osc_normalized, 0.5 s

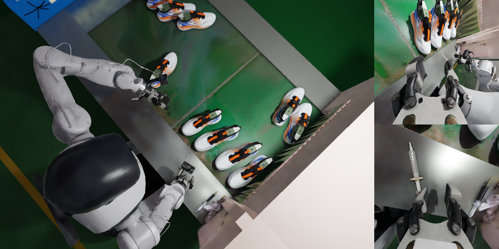R 253 -179 54, 45 11 -89, 45 -89 12, 41. L 365 198 220, 42 -74 -52, -30 -66 69, 46. Camera 285 -123 1382, 10 15 -98, 84 -54 0

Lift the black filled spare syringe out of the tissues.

[-0.087, -0.356, -0.006, 0.017, -0.028, -0.135, 0.30, 0.000, 0.000, 0.000, 0.000, 0.000, 0.000, 0.24]
